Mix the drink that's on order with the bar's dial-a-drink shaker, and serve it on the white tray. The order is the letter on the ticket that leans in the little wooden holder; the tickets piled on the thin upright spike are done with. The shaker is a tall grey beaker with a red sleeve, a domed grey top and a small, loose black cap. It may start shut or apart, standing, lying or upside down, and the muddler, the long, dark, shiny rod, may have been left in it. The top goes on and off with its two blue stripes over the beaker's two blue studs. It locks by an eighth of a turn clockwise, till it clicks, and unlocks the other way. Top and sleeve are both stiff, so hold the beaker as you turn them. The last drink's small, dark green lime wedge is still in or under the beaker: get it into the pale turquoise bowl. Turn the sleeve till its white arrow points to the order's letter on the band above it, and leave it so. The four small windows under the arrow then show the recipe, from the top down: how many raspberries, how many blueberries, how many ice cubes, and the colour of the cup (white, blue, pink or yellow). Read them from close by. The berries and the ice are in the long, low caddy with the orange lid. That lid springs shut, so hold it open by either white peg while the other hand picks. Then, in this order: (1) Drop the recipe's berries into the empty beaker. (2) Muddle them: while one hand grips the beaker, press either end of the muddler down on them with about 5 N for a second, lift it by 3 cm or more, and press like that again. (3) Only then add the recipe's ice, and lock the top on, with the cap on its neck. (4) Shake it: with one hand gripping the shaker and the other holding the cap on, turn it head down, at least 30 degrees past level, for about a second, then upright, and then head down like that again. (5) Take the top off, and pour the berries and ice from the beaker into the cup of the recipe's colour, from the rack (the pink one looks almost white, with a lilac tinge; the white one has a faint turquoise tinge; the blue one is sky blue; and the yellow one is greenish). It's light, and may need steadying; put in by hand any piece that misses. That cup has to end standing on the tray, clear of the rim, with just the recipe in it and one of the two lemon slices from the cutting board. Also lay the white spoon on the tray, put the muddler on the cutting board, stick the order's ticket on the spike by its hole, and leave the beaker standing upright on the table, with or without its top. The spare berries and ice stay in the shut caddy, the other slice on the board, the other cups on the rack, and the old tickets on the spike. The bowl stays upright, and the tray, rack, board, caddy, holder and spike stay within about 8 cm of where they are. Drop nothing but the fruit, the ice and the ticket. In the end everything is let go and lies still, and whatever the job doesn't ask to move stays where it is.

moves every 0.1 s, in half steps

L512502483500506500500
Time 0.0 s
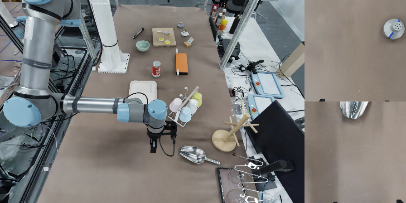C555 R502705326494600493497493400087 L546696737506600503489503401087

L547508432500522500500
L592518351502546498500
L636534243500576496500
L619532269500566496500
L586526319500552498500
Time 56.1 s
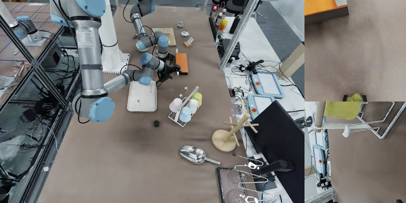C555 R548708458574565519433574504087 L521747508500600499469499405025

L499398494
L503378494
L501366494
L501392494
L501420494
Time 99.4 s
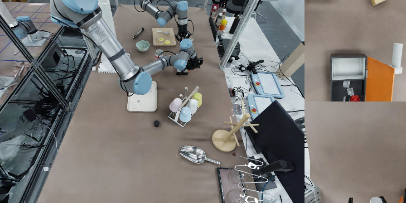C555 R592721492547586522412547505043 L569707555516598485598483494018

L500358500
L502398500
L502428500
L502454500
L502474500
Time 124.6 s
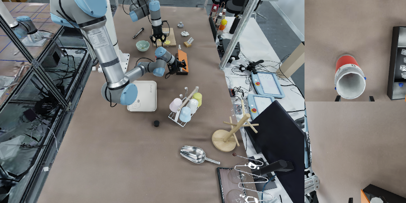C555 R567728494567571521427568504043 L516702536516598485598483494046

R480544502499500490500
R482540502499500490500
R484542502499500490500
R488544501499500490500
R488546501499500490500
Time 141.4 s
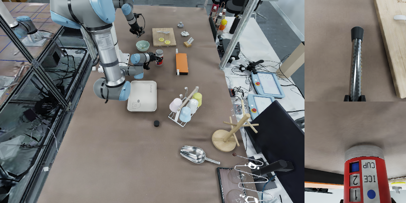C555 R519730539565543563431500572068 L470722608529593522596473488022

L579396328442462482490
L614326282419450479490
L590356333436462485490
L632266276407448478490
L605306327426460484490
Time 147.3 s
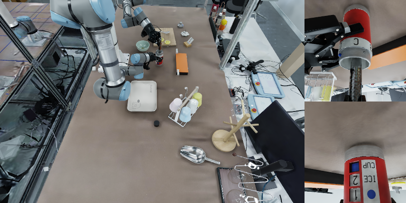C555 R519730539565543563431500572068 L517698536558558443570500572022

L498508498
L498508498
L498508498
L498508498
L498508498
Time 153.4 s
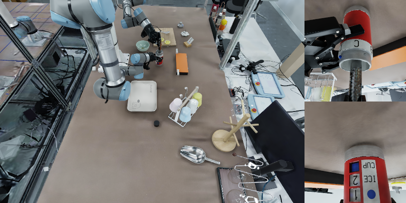C555 R519730539565543563431500572068 L517699536558558443570500571022

hold
hold
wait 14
L500484500
L500466500
L500440500
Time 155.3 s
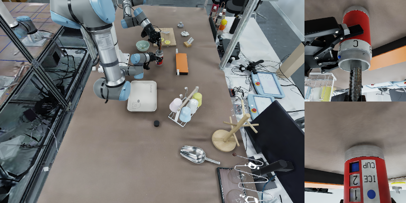C555 R519730539565543563431500572068 L517698536558558443570500572022

L500414498
L500426498
L500444498
L500464496
L500478496
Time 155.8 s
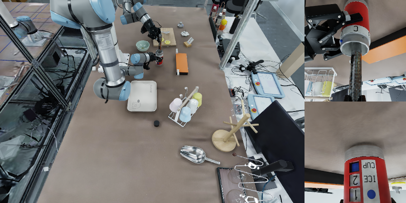C555 R519730539565543563431500572068 L517689536558558443570500572022

L500488496
L500494498
hold
hold
hold
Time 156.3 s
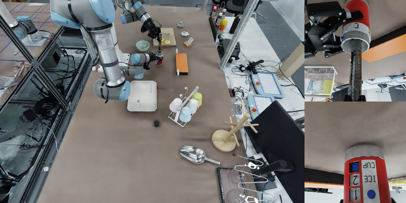C555 R519730539565543563431500572068 L517687536558558443570500572022

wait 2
L500468498
L500436498
L500390500
L498354500500498498490
L498352500
L498362502
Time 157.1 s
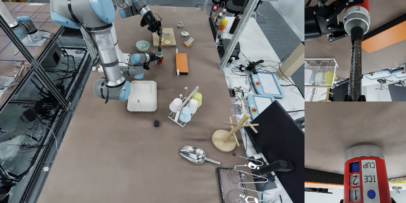C555 R519730539565543563431500572068 L517672535559557443570500572022

L498400502
L498436502
L500464502
L500482502
L500492500
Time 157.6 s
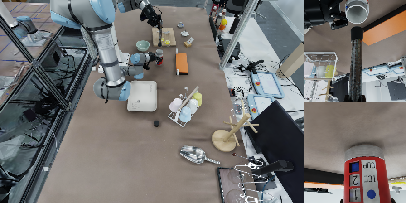C555 R519730539565543563431500572068 L517662536559557443569500572022

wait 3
L500500502
L500506504504504498490
L503514510507506495490
L504524516513510490490
L507538523519514488490
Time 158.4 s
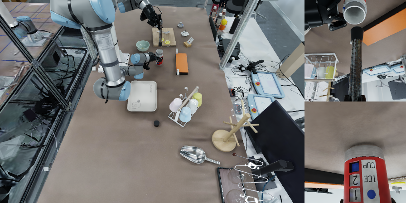C555 R519730539565543563431500572068 L517662536559557443571497570021

L508550531524518483490
L510560537532520480490
L511570545537524476490
L512580553541528473490
L515588563547532471490
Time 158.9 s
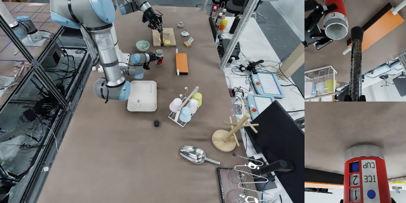C555 R519730539565543563431500572068 L518671542559560446577478560021

L516594571551536468490
L517600579554540466490
L516604587558544465490
L515610595562546465490
L514612603566550464490
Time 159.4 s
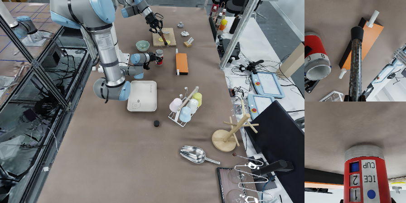C555 R519730539565543563431500572068 L520686554559564452580450532021

L513614611568552464490
L513614619570554464490
L512614627570556464490
L511612634573558466490
L510610640573560466490
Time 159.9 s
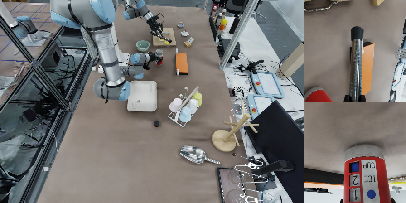C555 R519730539565543563431500572068 L522703571559569459572431488021

L508608644575560467490
L507604650575562469490
L505598652575562471490
L504594657573562474490
L500588657572562476490
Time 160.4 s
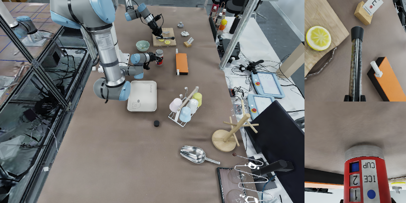C555 R519730539565543563431500572068 L523718593559574468549435442021

L498582657570562476490
L498576657568562478490
L495568655566560480490
L495562652564558483490
L495556648561554485490
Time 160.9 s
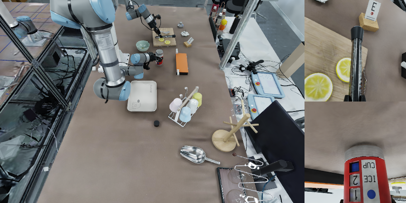C555 R519730539565543563431500572068 L523730616559577476519458411021

L492550640557552488490
L491542634553548488490
L492536624549546490490
L491532614545542493490
L492526604542538493490
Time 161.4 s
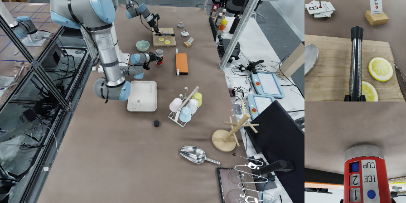C555 R519730539565543563431500572068 L522736635558579483493483402021

L492522589536532494490
L492518575530526495490
L495514561522520498490
L497510545516514498490
L497506530510510499490
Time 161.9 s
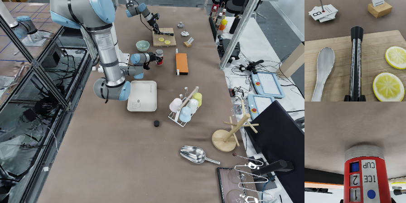C555 R519730539565543563431500572068 L521738645558580486480498402021

L498504518506506499490
L499502512
L499502508
L499502506
L499502506
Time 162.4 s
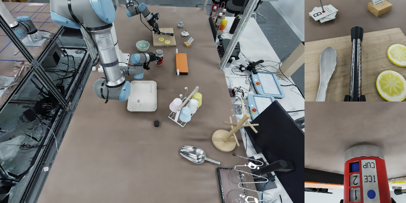C555 R519730539565543563431500572068 L521738647558580487478500402021

L498502504
L500500504
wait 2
L500512500
L500524500
L500528500
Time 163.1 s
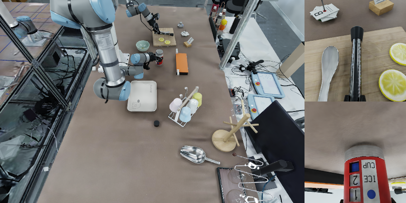C555 R519730539565543563431500572068 L521740648558580487478500402021

L500524496500500500514
L500516496500500500514
L500508496500500500514
L500504496500500500514
L500502496500500500512
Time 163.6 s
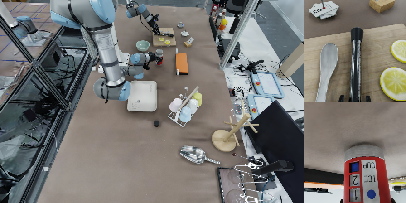C555 R519730539565543563431500572068 L521742648558580487478500402036

hold
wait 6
L486482504
L475466507
L455438511
L441418515
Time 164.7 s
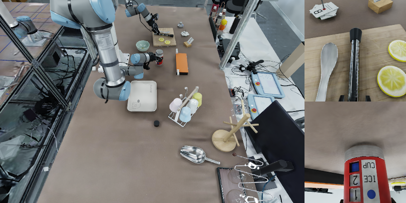C555 R519730539565543563431500572068 L518739647558580487478500402036

L451430514
L465448510
L479470506
L490484503
L494492503
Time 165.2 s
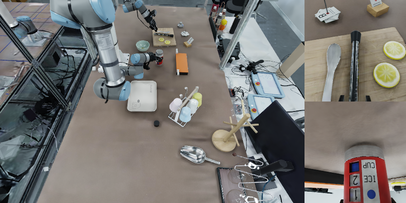C555 R519730539565543563431500572068 L513732649558580487478500402036

L498496502
L498496502
hold
hold
R500500500500500500519
R500500500500500500519
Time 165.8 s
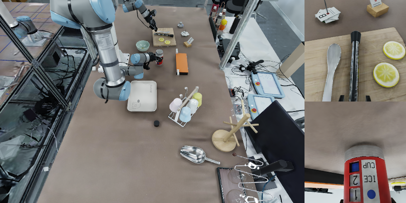C555 R519730539565543563431500572068 L513731649558580487478500402036

R500500500500500500519
R500500500500500500519
R500500500500500500515
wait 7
R482480484
R466460468
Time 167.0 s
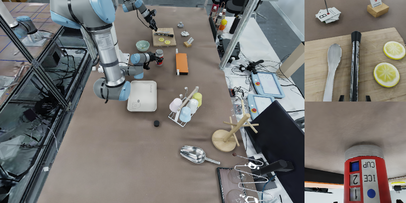C555 R519729539565542563431500572087 L512731649558580487478500402036

R441434444
R421414426
R410400414
R403390406
R423410428500500500479
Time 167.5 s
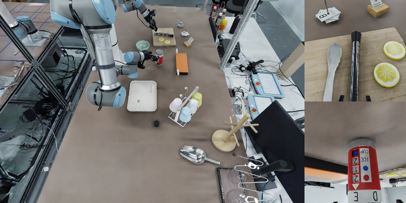C555 R508716528566542563431500572087 L512731649558580487478500402036

R448432450500500500479
R469454471500500500460
R484468486500500500460
R491480493500500500471
R496488496500500500478
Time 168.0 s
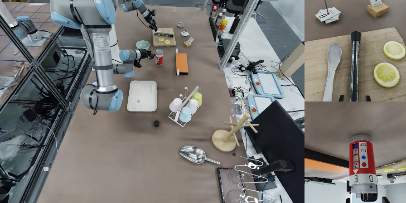C555 R503709523566542563431500572049 L512731649558580487478500402036

R498494498500500500492
hold
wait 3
R506506499496498498500
R523518493483496492500
R550534482466492482500
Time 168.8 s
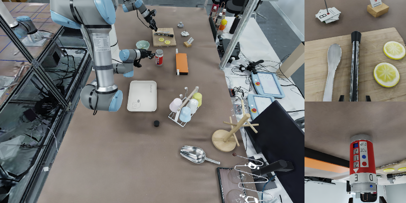C555 R503709523566543562430502572043 L512731649558580487478500402036

R585552466445488472500
R617568451425484464500
R643578431409480460500
R665584413397476457500
R677584395389474460500
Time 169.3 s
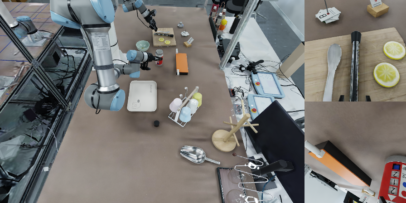C555 R521719515570552549429541557043 L512731649558580487478500402036

R680580381387474464500
R673570376392474472500
R657558378401476479500
R633544390416480485500
R601532414437486491500
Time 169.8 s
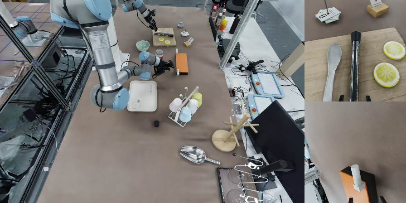C555 R545729497573563527432572516043 L512731649558580487478500402036

R566520442459490495500
R540510465478496498500
R522504481488498499500
R511502491
R507500495
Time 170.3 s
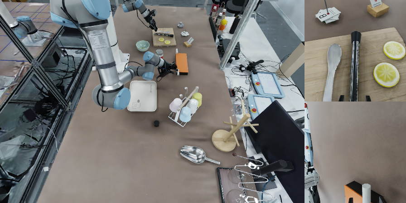C555 R551731492573565520433574504043 L512731649558580487478500402036

R506500497
R504500500
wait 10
R513512505
R544540513
R575564520
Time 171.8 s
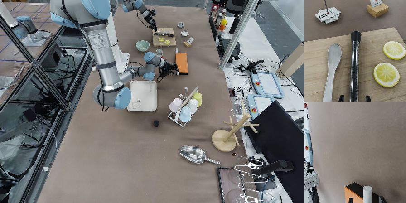C555 R553733492573565520433574503043 L512731649558580487478500402036

R581570521
R566554517
R544536511
R525518507
R512508503
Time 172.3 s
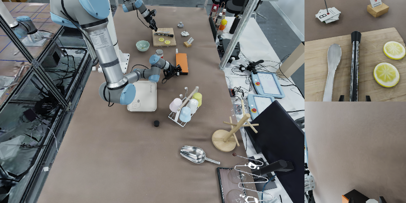C555 R562740494573565520433574503043 L512731649558580487478500402036

R504504502
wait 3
R504496502
R508490501
R510472501500498504500
R512456499501498508500
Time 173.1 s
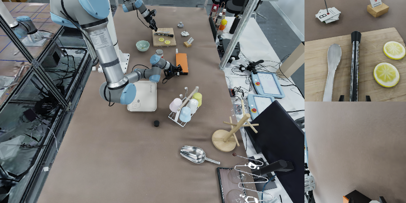C555 R563740494573565520433574503043 L512731649558580487478500402036

R514444498501500512500
R516436496502500514500
R521436494502500516500
R525436493502500516500
R530438495502500516500
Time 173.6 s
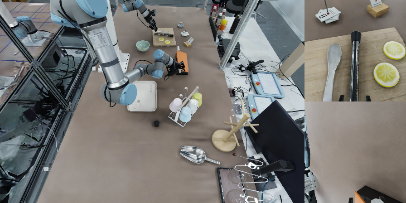C555 R566731494568570521428569503043 L512731649558580487478500402036

R536440496502500516500
R542444497502500516500
R546448497500500516500
R548456497500500514500
R546462497500500514500
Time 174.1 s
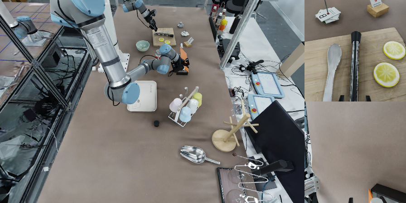C555 R572723493562576521422563504043 L512731649558580487478500402036

R544470497501500512500
R544478497501500512500
R544482497501500512500
R544486497501500512500
R542490497499500510500
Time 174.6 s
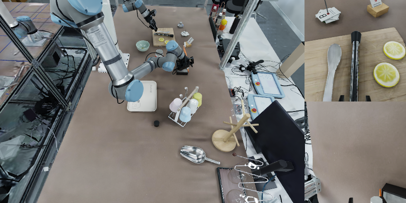C555 R579720493557579522418557504043 L512731649558580487478500402036

R542492497499500510500
R538494498499500510500
R536496498501500508500
R532498496501500508500
R530500497501500506500
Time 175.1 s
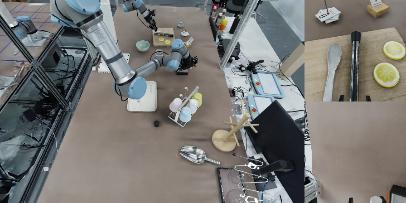C555 R584719493553582522416553504043 L512731649558580487478500402036

R526500497501500506500
R524500499
R522500500501500506500
R520500500
R518500500
